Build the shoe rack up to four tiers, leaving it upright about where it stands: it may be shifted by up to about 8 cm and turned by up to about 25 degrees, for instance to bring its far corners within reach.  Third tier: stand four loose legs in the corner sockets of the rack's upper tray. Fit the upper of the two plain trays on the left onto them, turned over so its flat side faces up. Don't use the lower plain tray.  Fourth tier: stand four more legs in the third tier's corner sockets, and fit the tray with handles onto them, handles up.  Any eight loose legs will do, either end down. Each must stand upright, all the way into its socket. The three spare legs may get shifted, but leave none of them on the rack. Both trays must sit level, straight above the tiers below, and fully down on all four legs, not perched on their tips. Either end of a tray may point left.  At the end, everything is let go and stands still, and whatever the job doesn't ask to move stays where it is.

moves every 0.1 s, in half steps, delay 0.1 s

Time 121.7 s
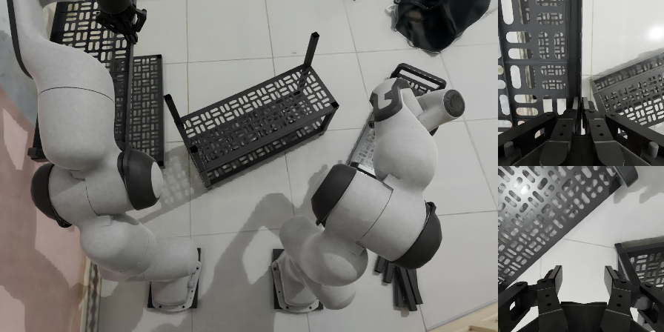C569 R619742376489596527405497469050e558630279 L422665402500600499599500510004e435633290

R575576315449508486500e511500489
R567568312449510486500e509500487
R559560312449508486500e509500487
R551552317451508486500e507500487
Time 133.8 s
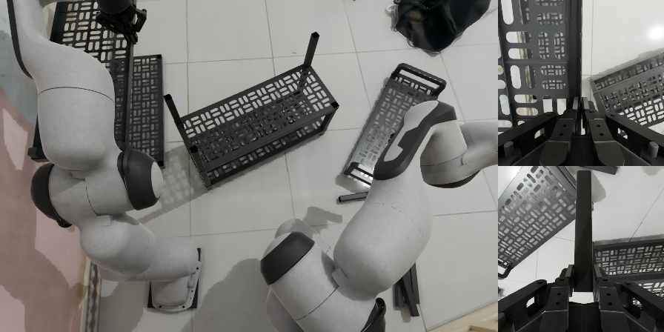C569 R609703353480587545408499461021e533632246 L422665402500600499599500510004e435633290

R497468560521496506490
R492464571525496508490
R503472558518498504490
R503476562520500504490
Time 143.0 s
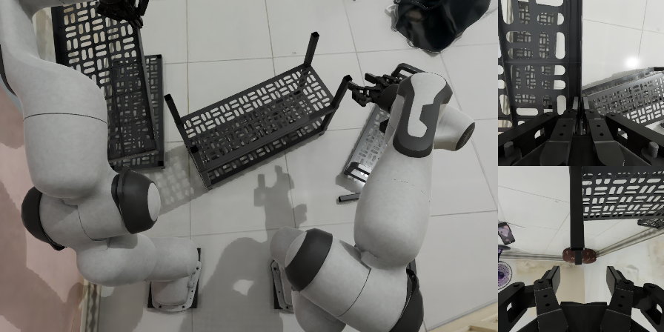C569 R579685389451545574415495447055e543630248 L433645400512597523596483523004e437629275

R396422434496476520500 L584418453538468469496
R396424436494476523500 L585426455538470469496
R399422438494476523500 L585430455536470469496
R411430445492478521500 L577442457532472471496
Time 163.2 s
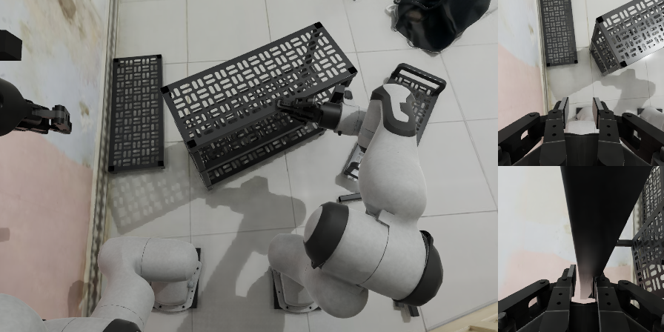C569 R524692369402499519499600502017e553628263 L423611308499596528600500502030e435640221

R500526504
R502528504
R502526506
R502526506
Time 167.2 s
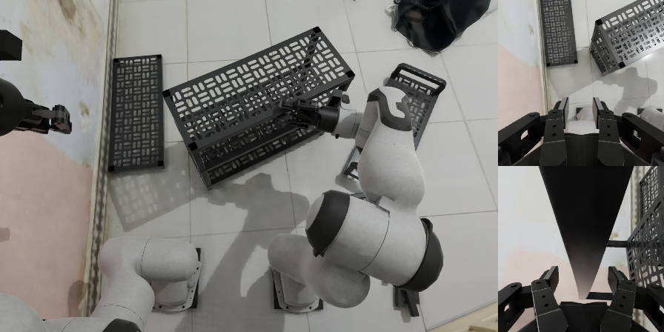C569 R524698370402498519498600503060e554628268 L423611308499596528600500502030e435639221

R500492498
R500494496
R498494496
R498496496
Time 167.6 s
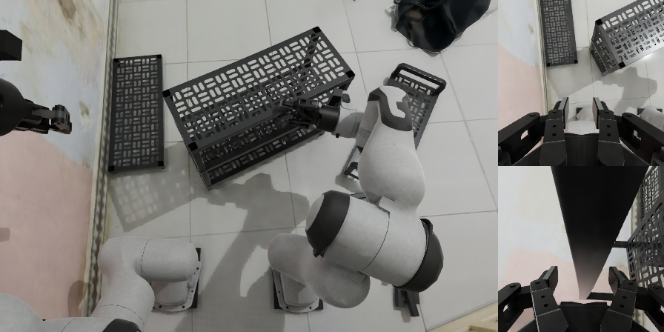C569 R524697370402498518498600504060e554628268 L423611308500596528600500502030e435639221

R498498496
hold
hold
R489502469498488500500
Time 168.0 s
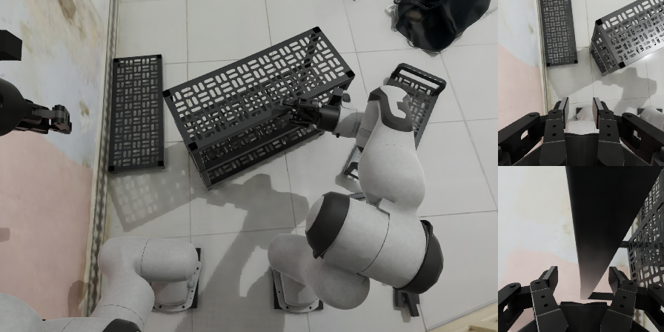C569 R524696370402498518498600503060e554628267 L423611308500596528600500502030e435639221

R481502437498474500500
R478504428500470498500
R484494425500466498500
R488482427502466498500
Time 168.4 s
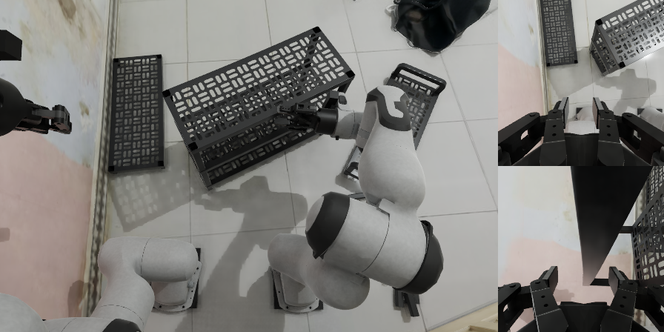C569 R521696362400497506497600502060e554628267 L423611308500596528600500502030e435639221

R495484444502474498500
R518448478504484496500
R539412505502492496500
R537422513501494494500
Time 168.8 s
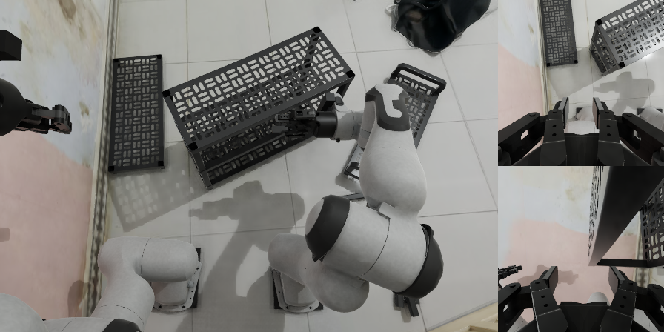C569 R521689356400495496495600502060e554628265 L423611308500596528600500502030e435639221

R529448510501496494500
R514480505501498494500
R506502500
R506508500
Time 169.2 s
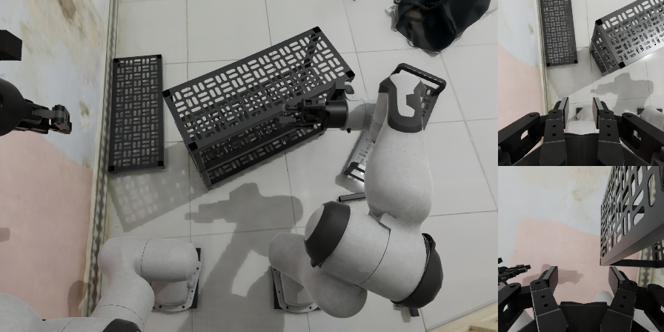C569 R524682357400497496497600503060e553628263 L423611308500596528600500502030e435639221

R506510500
R506508501
R504504504
R502502506
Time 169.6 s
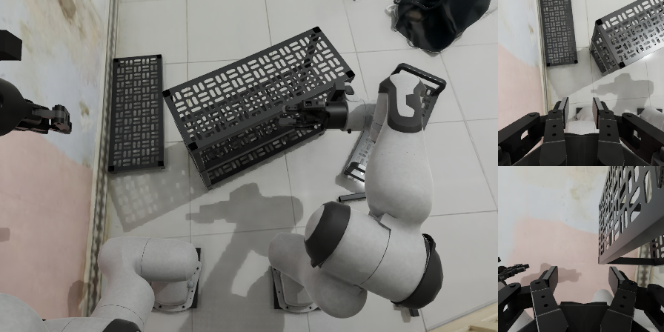C569 R525683356400498495498600502060e553628263 L423611308500596528600500502030e435639221

R500502506
R500502506
R500504504e503500510
R500506502496498500500e503500510
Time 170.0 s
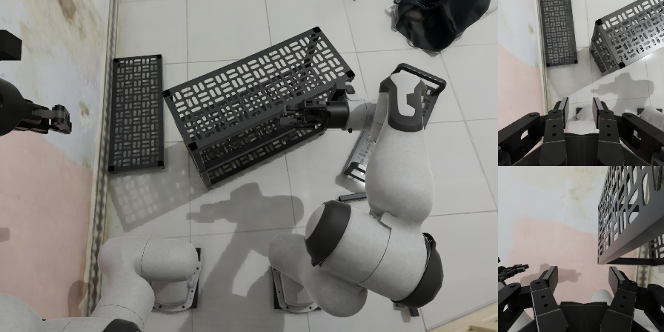C569 R525683357400498495498600502060e554628263 L423611308500596528600500502030e435639221

R502512500492498497500e503500508
R506516500486500495500e503500508
R512522501479500492500e500500506
R516528503473502488500e500500506
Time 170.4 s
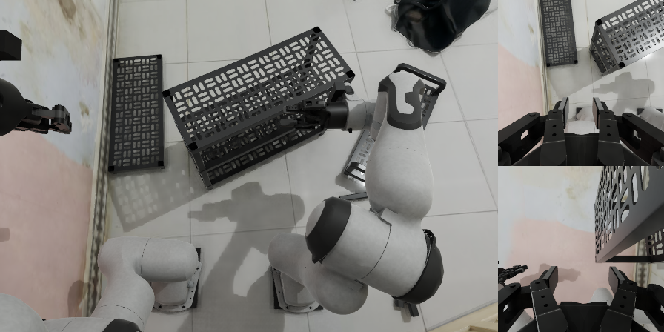C569 R526685357400500494500600497060e554628265 L423611308500596528600500502030e435639221

R522536504467504487500e501500508
R527542506462506483500e501500508
R531548505458508481500e501500508
R535554505452510478500e501500510
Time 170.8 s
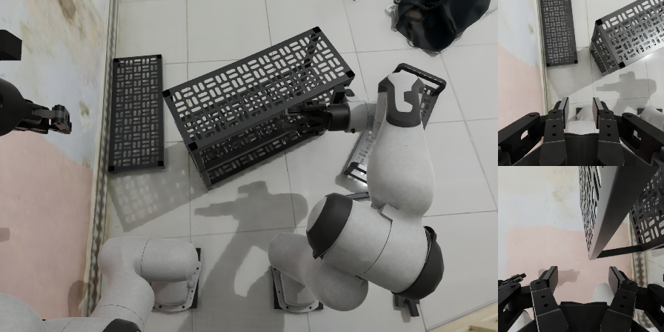C569 R529691357400506494507598480060e554628267 L423611308500596528600500502030e435639221

R538558503448510476500e501500510
R542562502444512475500e501500512
R546566500442512473500e501500516
R548568500438514473500e501502516
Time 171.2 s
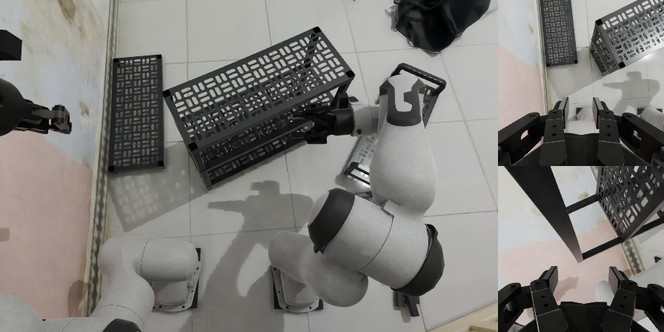C569 R535700356402517495517587454060e555628269 L423611308500596528600500502030e435639221

R552572498433516471500e503502518
R556574495431518470500e504502520
R560576493429520468500e506502520
R563576489429522468500e506502520
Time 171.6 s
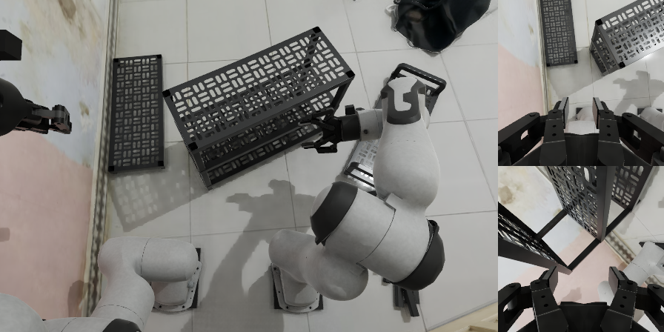C569 R544711354405530494524563426060e556629271 L423611308500596528600500502030e435639221

R567576486427526466500e508502519
R571578484425528466500e508504519
R575576482425530464500e510504521
R579576479425532464500e512504521
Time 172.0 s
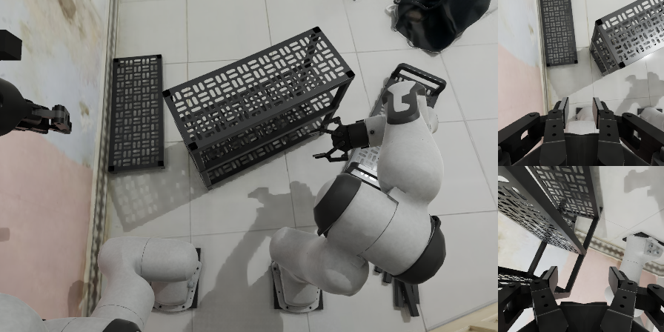C569 R555723351410543491522526406060e558629274 L423611308500596528600500502030e435639221

R582574477425536462500e514504521
R584572475427538462500e514504521
R586570471426540460500e516506519
R588568469428540460500e516506519
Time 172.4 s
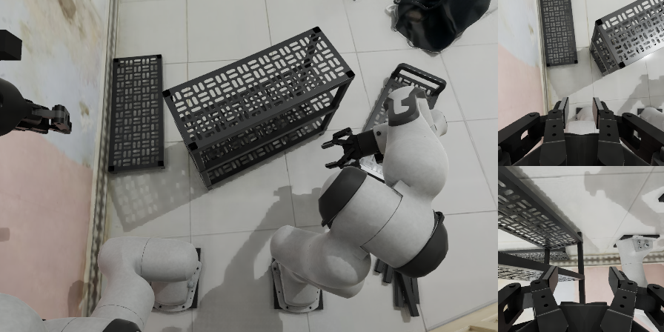C569 R568734346418556487506485401060e560630277 L423611308500596528600500502030e435639221

R590566466430542460500e518506521
R592562466432544459500e520508520
R593560464434546459500e522508518
R593556462438548457500e521508516
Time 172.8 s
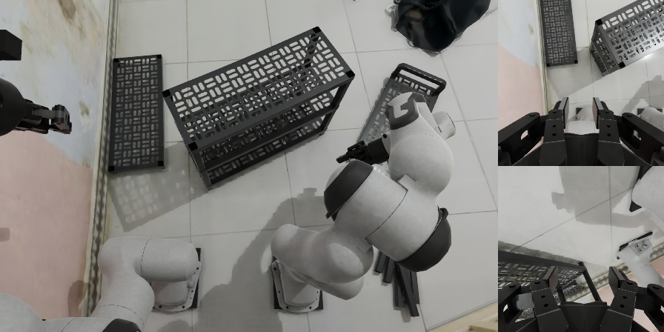C569 R582744340429567480480453414060e563631280 L423611308500596528600500502030e435639221

R593554462440548457500e523508514
R591550462442548457500e523508514
R589548462446548456500e525508512
R587546465450548456500e525508512
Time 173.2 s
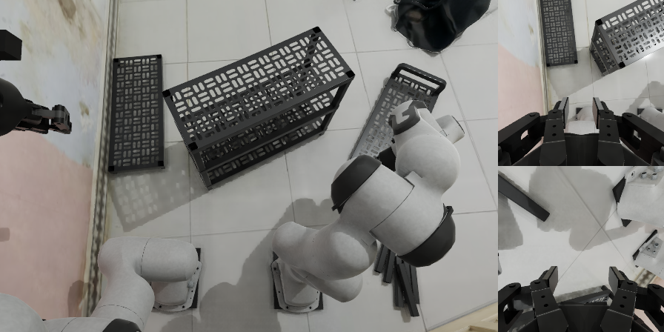C569 R597752333440575473450438440060e566632283 L423611308500596528600500502030e435639221

R585542465452548456500e525508510
R583540465456548455500e525510510
R582536467458548457500e525510510
R578534467462546457500e525510508
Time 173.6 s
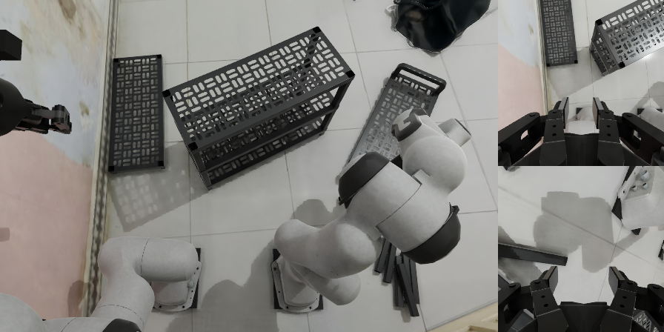C569 R611758326451581467425442469060e570634284 L423611308500596528600500502030e435639221

R576532470466544459500e525510508
R572532472468544458500e525510506
R568530474473542460500e525510506
R564528475475540462500e524510504
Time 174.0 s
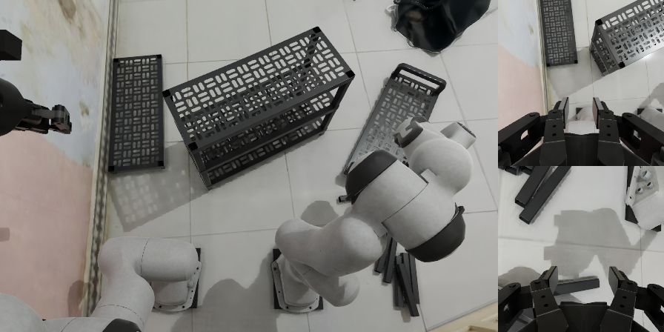C569 R623762320462584461410457496060e573635285 L423611308500596528600500502030e435639221

R560524477477538464500e522508502
R556522479481536465500e522508502
R553520482483534467500e520508500
R547520484485532469500e518508501
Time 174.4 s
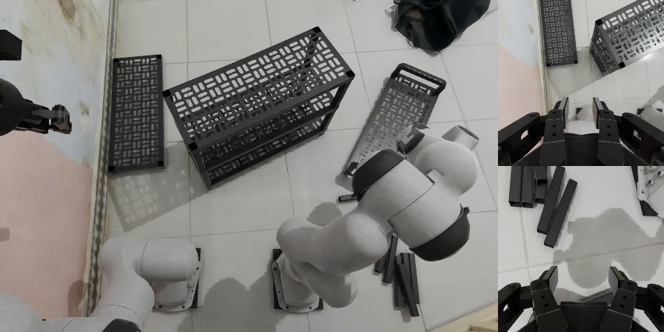C569 R633765315470585457405475516060e577636286 L423611308500596528600500502030e435639221

R543518486488530471500e518506499
R537518489490526473500e516506499
R533516491492524477500e514506499
R528514494494522480500e514504497
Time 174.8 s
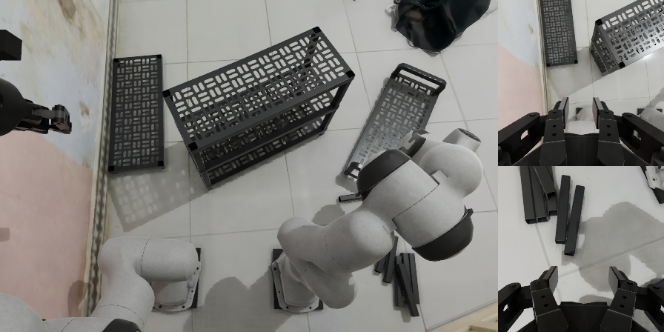C569 R639768312477586454405490530060e579637286 L423611308500596528600500502030e435639221

R524512494495518482500e512504497
R518510497497516486500e510502497
R512508499499512488500e506502496
R506506503501510492500e504500496
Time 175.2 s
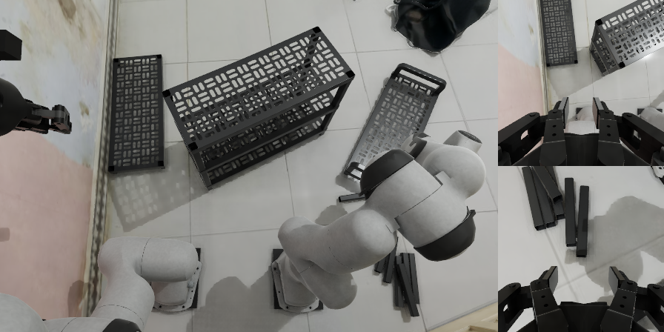C569 R643769311479586453407498537060e580638287 L423611308500596528600500502030e435639221

R502504504501506494500e502500496
R498504504
R499504506
R497504506
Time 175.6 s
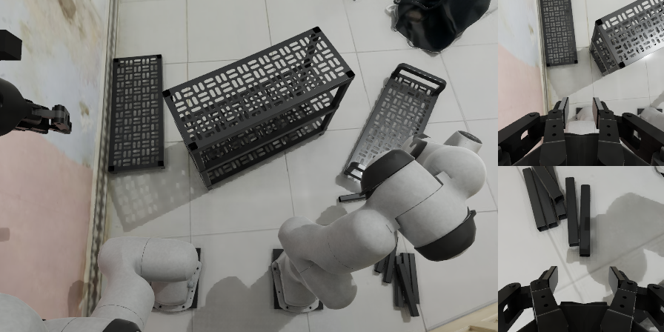C569 R644769311480586453407500538060e581638287 L423611308500596528600500502030e435639221

R497504506
R496504504
R496502500
R496502498
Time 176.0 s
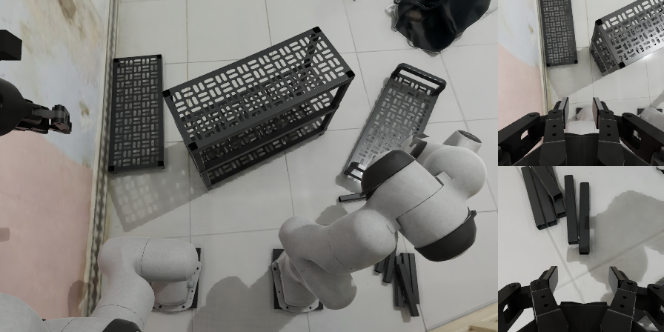C569 R644769312481586454408500539060e581638286 L423611308500596528600500502030e435639221

R496502498
R496502498
R496500498
R496500498
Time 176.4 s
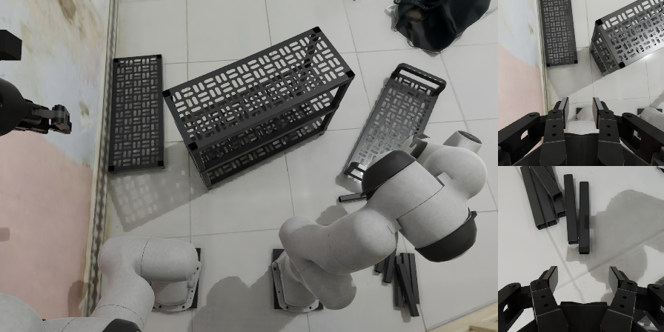C569 R644770311481587454408500539060e581638286 L423611308500596528600500502030e435639221

hold
hold
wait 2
R493524487500500500485
R486550473500500500485
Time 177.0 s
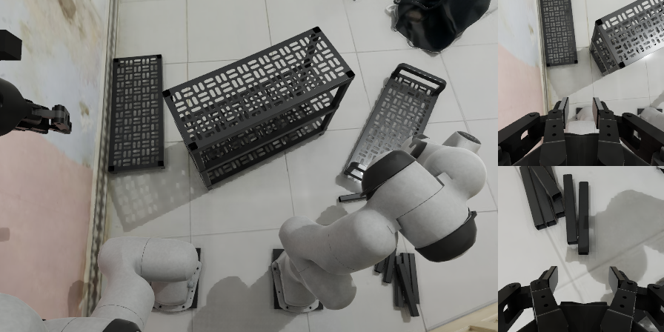C569 R643770311481587454408500539057e581638286 L423611308500596528600500502030e435639221

R481564465500500500488
R481572459
R485568461
R491560467
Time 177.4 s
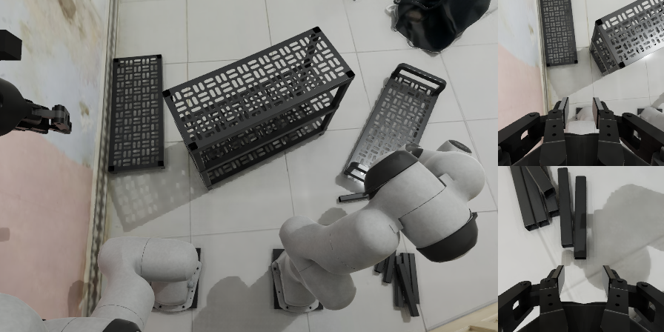C569 R640779307480587455408500539045e583639287 L423611308500596528600500502030e435639221

R496544474
R500536478
R502530482
R502528482
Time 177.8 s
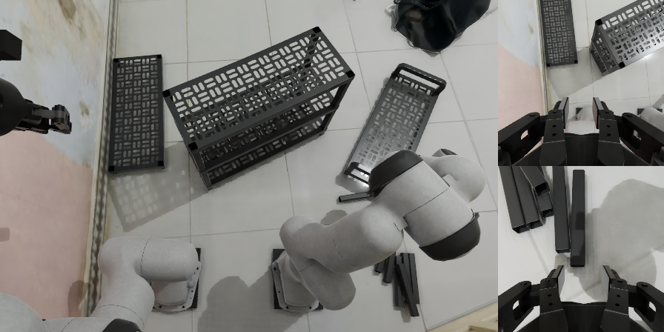C569 R638785304480587455408499539045e585641287 L423611308500596528600500502030e435639221

R503526484
R505522484
R505522484
R505522484
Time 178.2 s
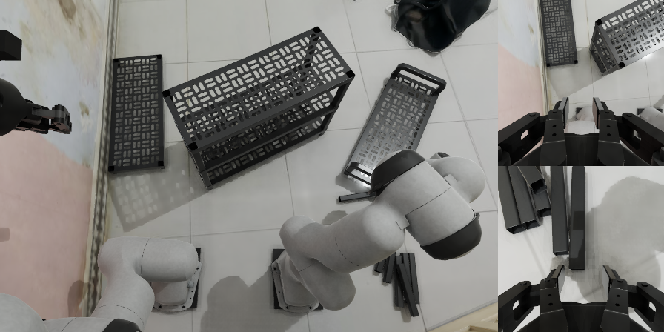C569 R637788302480587455408499539045e587641288 L423611308500596528600500502030e435639221

R505522484
R505518488
R505512490
R507508491
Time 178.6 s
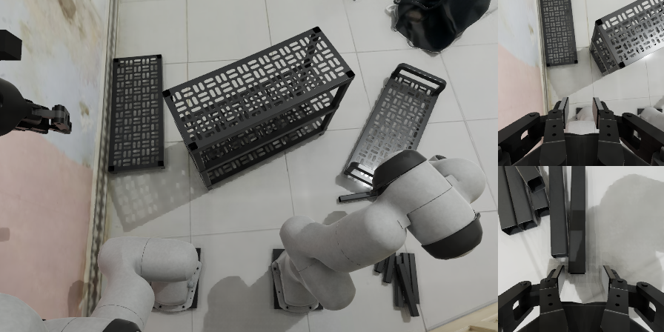C569 R637790301480587455408499539045e588642288 L423611308500596528600500502030e435639221

R507504493
R509504493
R509504493
R507504493
R506504498
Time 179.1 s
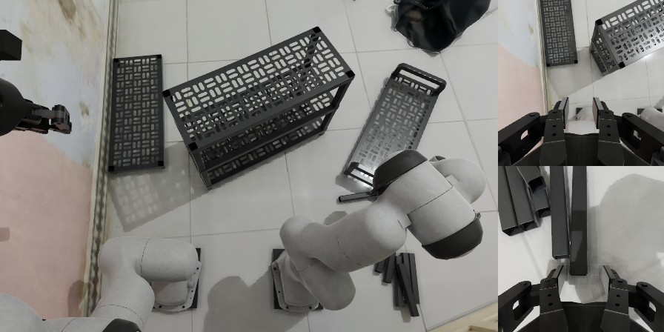C569 R637791300480587454408500539045e588642288 L423611308500596528600500502030e435639221

R504502502
R502502504
R502500504
R502500504
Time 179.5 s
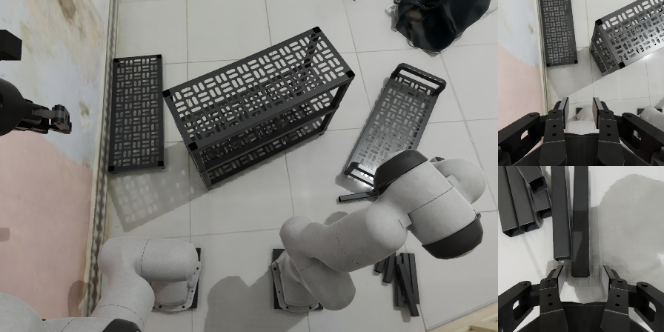C569 R637791300481587454408500539045e588643288 L423611308500596528600500502030e435639221

hold
hold
hold
R497498492
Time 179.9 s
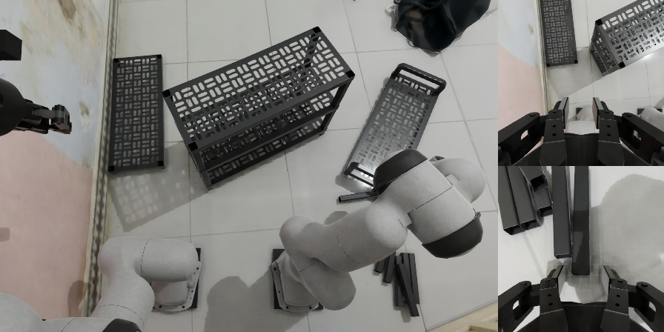C569 R638791300481587454408500539045e588643289 L423611308500596528600500502030e435639221

R495498486
R492498481
R488498479
R484498477
R482498475
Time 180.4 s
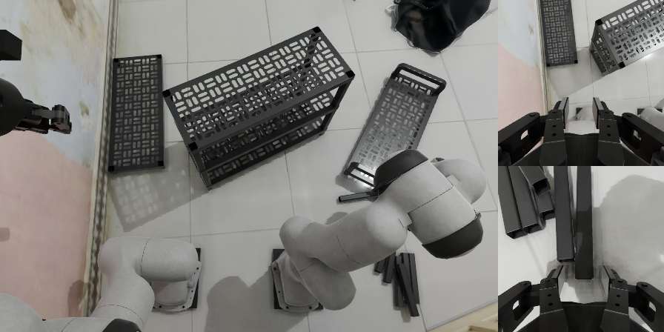C569 R638791298481586453408500539045e589643288 L423611308500596528600500502030e435639221

R482498479
R485496485
R487494491
R489492493
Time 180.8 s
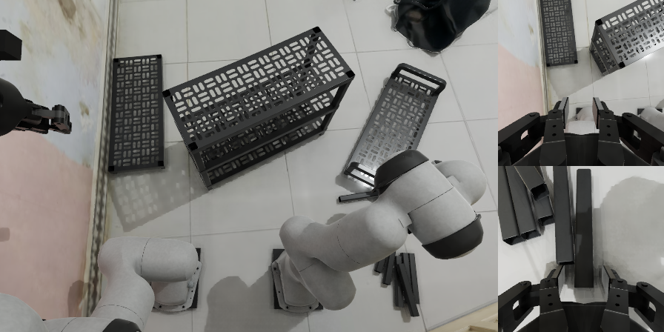C569 R637792296480586453408500539045e588643288 L423611308500596528600500502030e435639221

R490490495
R492490495
R494490495
R496492496502498500460
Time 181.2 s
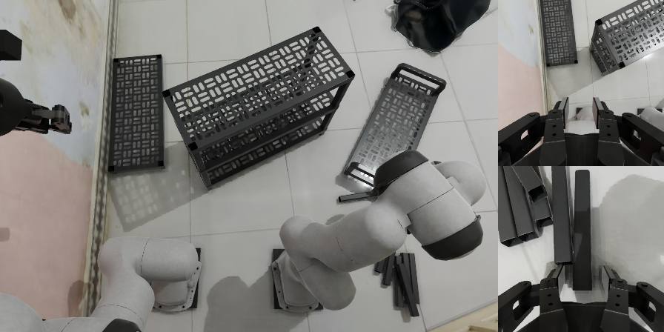C569 R636792296481586454408500539045e588642287 L423611308500596528600500502030e435639221

R498496500500498502460
R498500502500498502460
R500502504500498502467
R500502502500498502476
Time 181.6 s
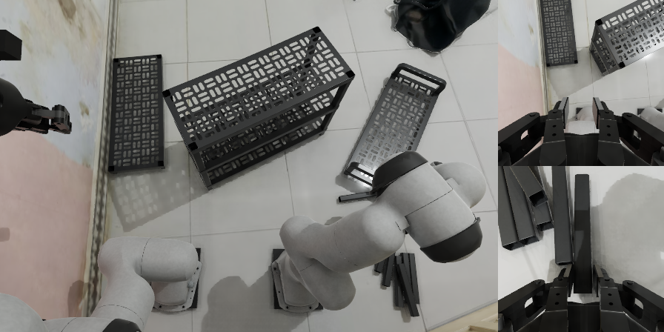C569 R636791295481587454408501539021e587641287 L423611308500596528600500502030e435639221

R500502502500500502479
R500502500500500502479
R500502500500500502479
hold
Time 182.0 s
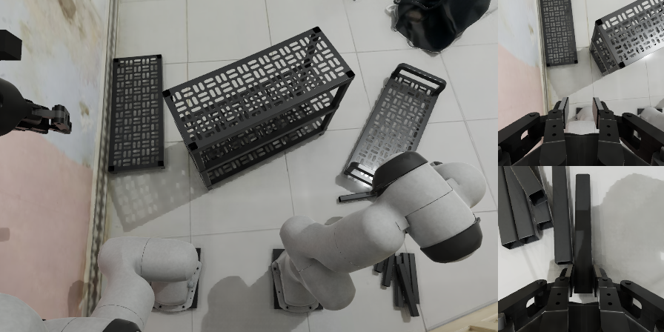C569 R636791295481587454408500538021e587641286 L423611308500596528600500502030e435639221

hold
hold
hold
hold
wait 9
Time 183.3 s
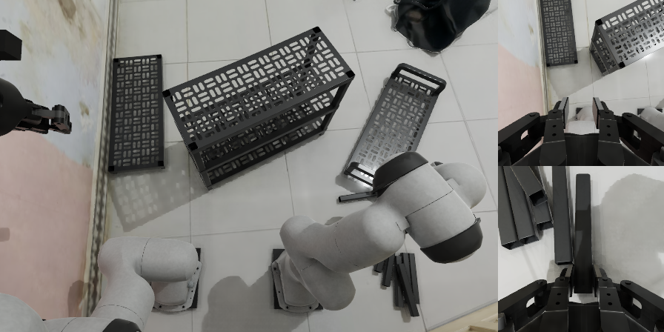C569 R636791295480587454408499539021e587641286 L423611308500596528600500502030e435639221

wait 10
R500480502
R500456502
R497416508
R495376514
R485346535
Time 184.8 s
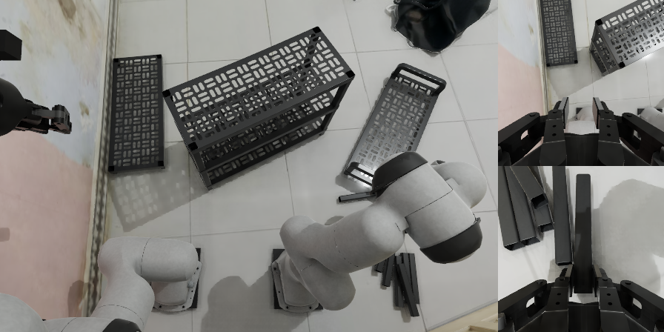C569 R636786296478586453408498539021e584639285 L423611308500596528600500502030e435639221

R474332552
R463330565501498494490
R458336570
R455342568502498496490
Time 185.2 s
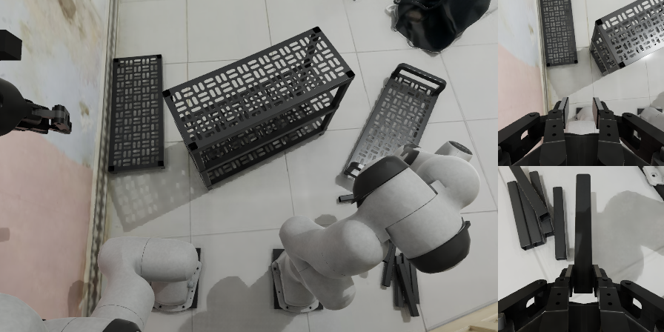C569 R633764306479586453408498538021e572633280 L423611308500596528600500502030e435639221

R457348566504498496490
R457352564508490495490
R457354564511484493490
R451356564517472493490
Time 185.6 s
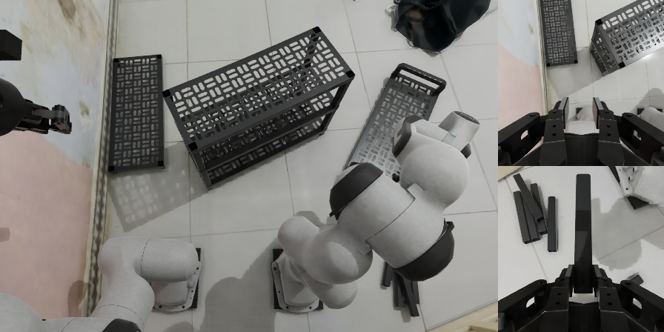C569 R627744318481587455406498534021e561630276 L423611308500596528600500502030e435639221

R445358563521464492490
R441358561525458492490
R441358557525456492490
R438362555527454492490
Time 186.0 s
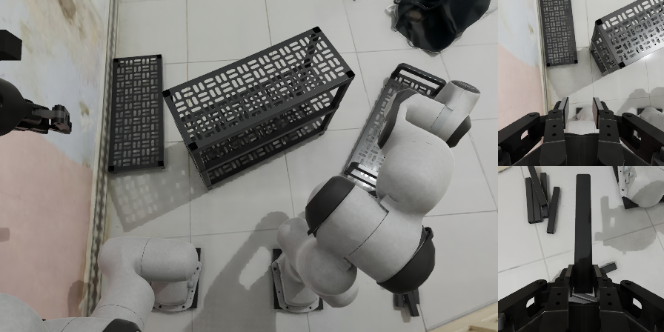C569 R619725331492592462401497514021e550628269 L423611308500596528600500502030e435639221

R436364555528454494490
R430370556528454496490
R426374556526454498490
R424378556526454500490
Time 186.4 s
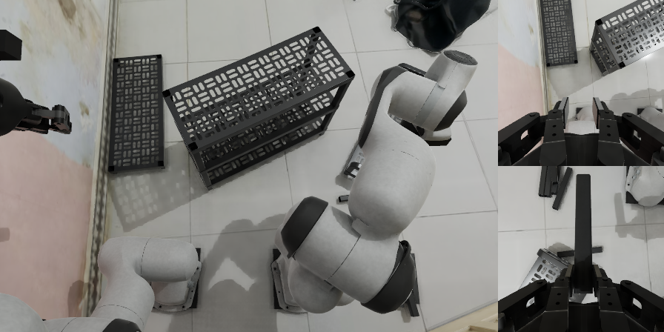C569 R609706343500597475401498489021e542628262 L423611308500596528600500502030e435639221

R423378559526454502490
R421382559526456504490
R418386557525456506490
R412390557525456508490
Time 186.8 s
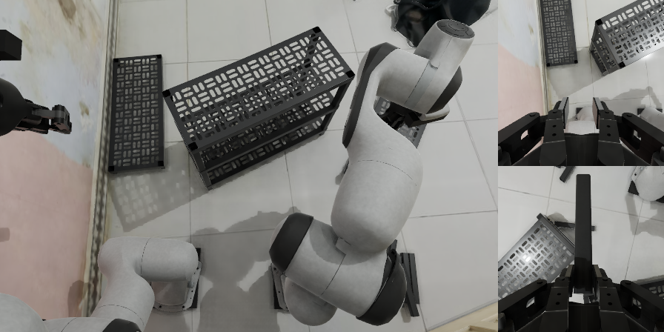C569 R597690354502599489406498465021e538629257 L423611308500596528600500502030e435639221

R408394558523454508490
R404398556523454510490
R402400556523456510490
R412414547519460510490
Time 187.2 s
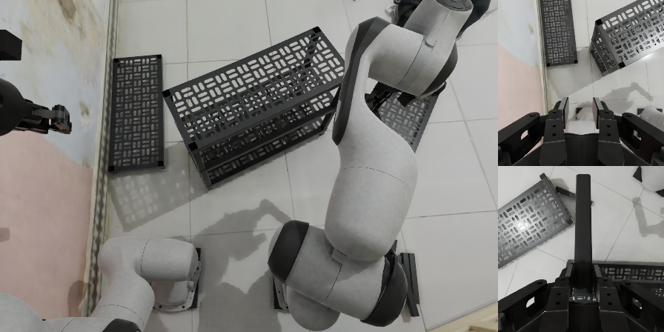C569 R582676365497600501418498443021e538629256 L423611308500596528600500502030e435639221

R421426541515466509490
R431438536513468509490
R456456524509478507490
R454460524509480507490
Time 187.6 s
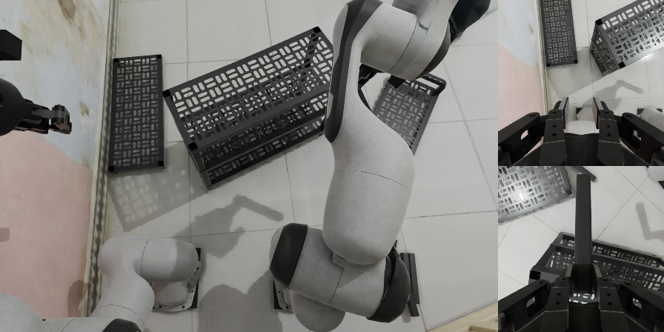C569 R569667372490599508429499429021e539629256 L423611308500596528600500502030e435639221

R448458524509478509490
R434454530509474509490
R450460520506482505490
R448460520507480507490
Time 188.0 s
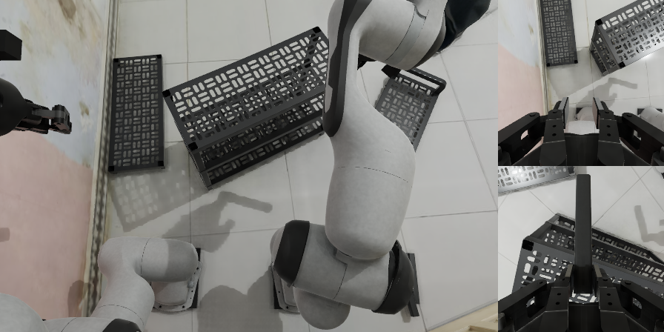C569 R560662377484598511439499421021e541629259 L423611308500596528600500502030e435639221

R442458521507478509490
R432454526509474511490
R449462518507482507490
R445466517507480507490
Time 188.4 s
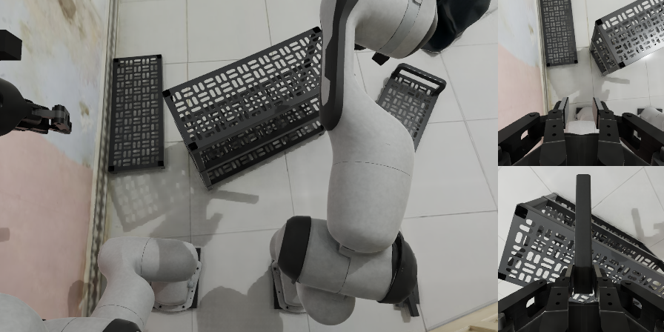C569 R550657382477596513449499414021e542628261 L423611308500596528600500502030e435639221

R439466517505478510490
R427464518505474512490
R445470515505482508490
R443470515505480508490
